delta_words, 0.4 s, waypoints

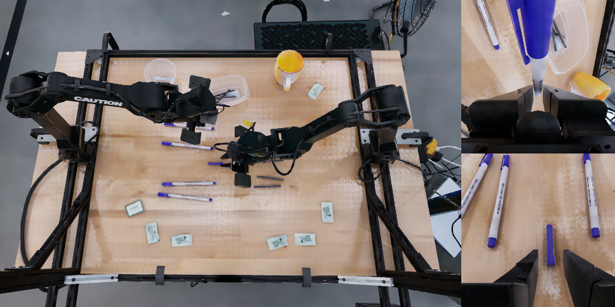R -26 940 280, -77 64 0, 1 0 100, 20. L -71 838 404, 44 80 40, 19 -52 83, 8. Camera 972, -1 95 31, 100 1 0

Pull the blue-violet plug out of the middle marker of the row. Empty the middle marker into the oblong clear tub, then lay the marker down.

R open 1 L left 22 up 13 near 76 tipnear 26 ccw 3 tipright 21 close 8
